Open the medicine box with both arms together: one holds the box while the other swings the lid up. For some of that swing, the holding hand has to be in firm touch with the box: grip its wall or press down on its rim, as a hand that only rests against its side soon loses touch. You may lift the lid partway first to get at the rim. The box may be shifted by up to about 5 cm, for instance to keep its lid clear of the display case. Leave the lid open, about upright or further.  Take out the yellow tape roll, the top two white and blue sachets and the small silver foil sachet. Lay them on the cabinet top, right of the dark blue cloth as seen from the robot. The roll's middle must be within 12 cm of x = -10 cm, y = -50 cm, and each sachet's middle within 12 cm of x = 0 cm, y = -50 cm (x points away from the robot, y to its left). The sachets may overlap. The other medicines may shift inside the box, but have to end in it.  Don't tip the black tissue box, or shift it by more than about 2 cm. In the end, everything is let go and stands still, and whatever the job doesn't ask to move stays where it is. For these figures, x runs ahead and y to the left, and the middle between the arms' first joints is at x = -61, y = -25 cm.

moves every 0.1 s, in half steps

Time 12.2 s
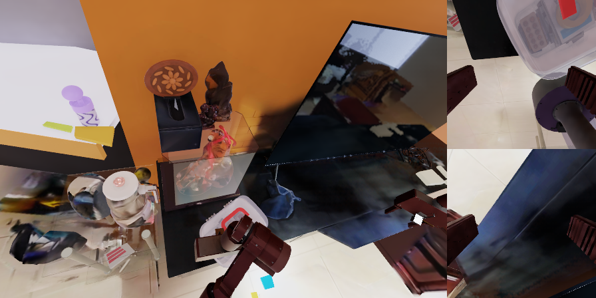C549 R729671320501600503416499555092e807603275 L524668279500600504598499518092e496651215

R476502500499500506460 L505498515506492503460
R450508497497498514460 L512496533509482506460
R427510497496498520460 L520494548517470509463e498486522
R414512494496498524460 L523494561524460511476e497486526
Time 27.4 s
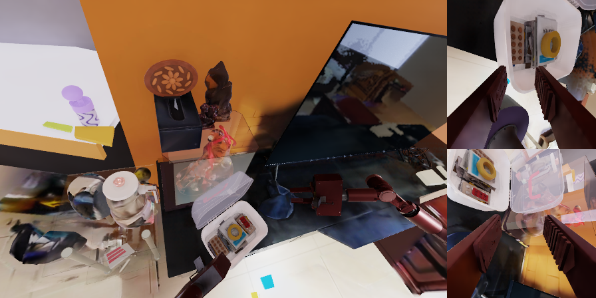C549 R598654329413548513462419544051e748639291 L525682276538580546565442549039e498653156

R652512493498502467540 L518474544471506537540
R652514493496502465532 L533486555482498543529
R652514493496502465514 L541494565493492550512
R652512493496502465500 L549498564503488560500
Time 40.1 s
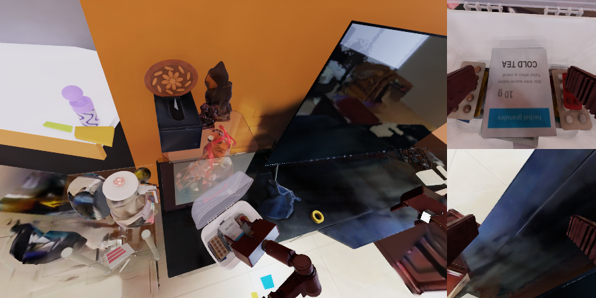C549 R729664320501600503417499555091e808593276 L545695307455574550574500567091e514663210

L500522500
L500512500
L500504500
hold
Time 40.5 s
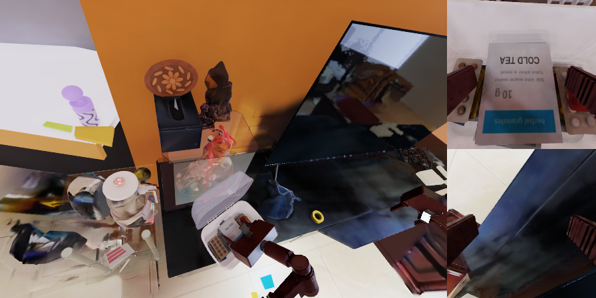C549 R729664320501600503417499555091e808593276 L545698307455574550574500567091e514663209

hold
L500502500
L498506500
L500504500500498500478
L500502500500498500478
L500500500500500500493
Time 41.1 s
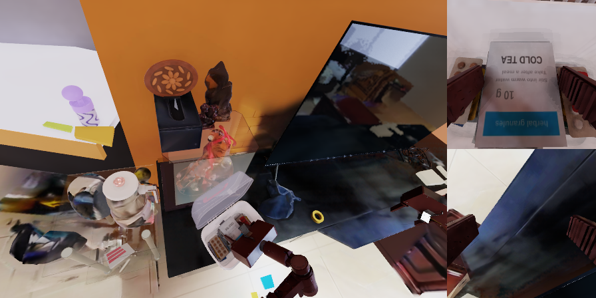C549 R729664320501600503417499555091e808593276 L544698307455574550574500567076e514663209

L500500500500500500493
L500502500500500500493
L500502500500500500504
L500488500500500500490
L500476500
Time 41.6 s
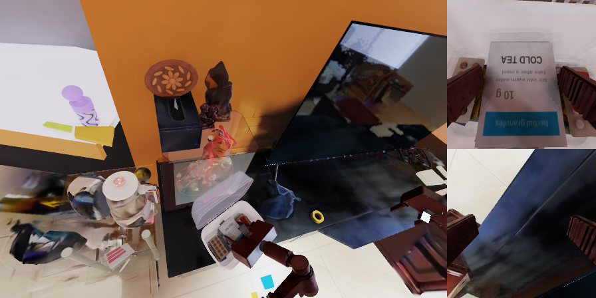C549 R729664320501600503417499555091e808593276 L544697306454574549574500568076e514663209

L500456500500500500504
L500438500
L500450502500500500490
L502466502
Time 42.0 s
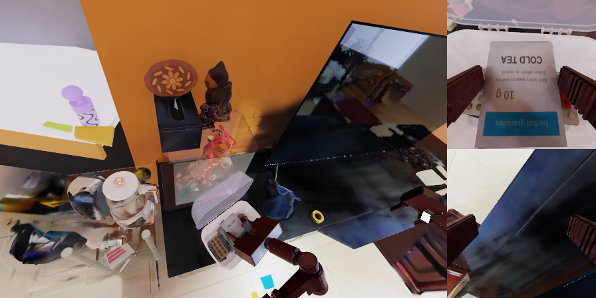C549 R729664320501600503417499555091e808593276 L545687306455574549574500567076e515662213

L502484500500500500504
hold
L500500500500500500490
hold
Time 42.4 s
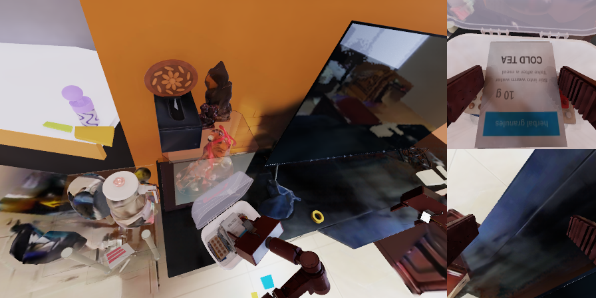C549 R729664320501600503417499555091e808593276 L545685306454574549574500568076e516662214

L513494505500502500504
L524488511
L556486527500510500490
L586486538500522500490
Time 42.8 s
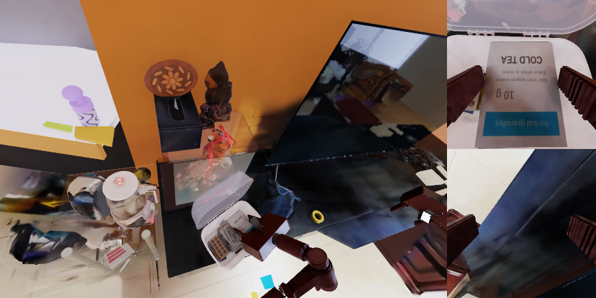C549 R729664320501600503417499555091e808593276 L553683310457574552578501563076e520661219

L609490549500534498504
L620496555500540498500
L622498555502542500490
L622498555502544500490
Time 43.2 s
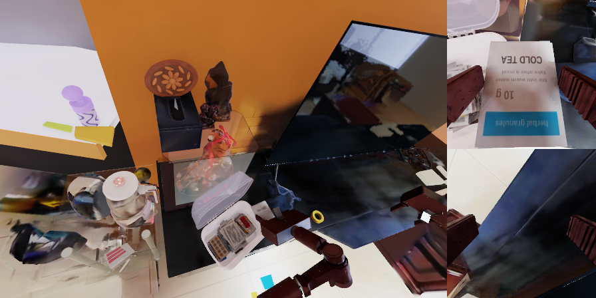C549 R729664320501600503417499555091e808593276 L579683322476574562593500536076e527659229

L622498555500542500504
L624498555500540500500
L624498555500540500490
L622500553500540498490
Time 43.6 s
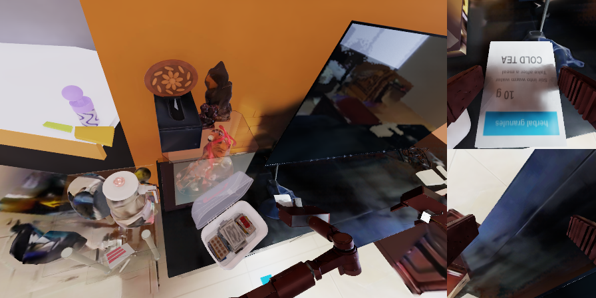C549 R729664320501600503417499555091e808593276 L606683334496575567600500505076e535655239

L622510553500538498504
L620518553502536500500
L620526553502536500490
L618532552500536500490
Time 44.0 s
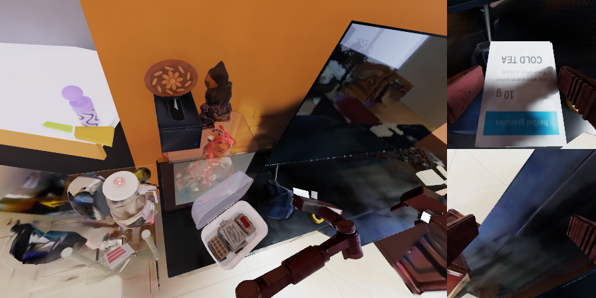C549 R729664320501600503417499555091e808593276 L633688345516574565597500477076e545649248

L616536552500534500504
L617538550500534498500
L613540547500532498490
L609540547500530500490
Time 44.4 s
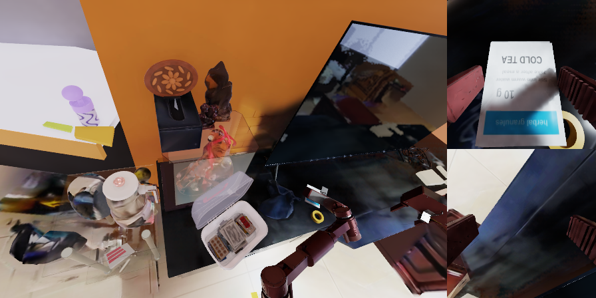C549 R729664320501600503417499555091e808593276 L657698356532574559588500453076e560641255

L579544533500522500504e571456523
L549548519500514500500e553468512
L523550510500508500490
L508550503
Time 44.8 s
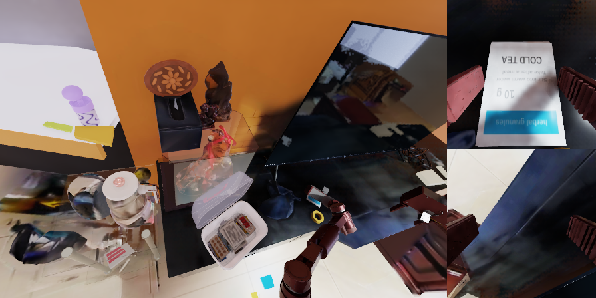C549 R729664320501600503417499555091e808593276 L666708361538574556583500445076e571636258

L502538498500500500504
L503522496
L500510500500500500514e499492508
L500502500500500500511e496490509
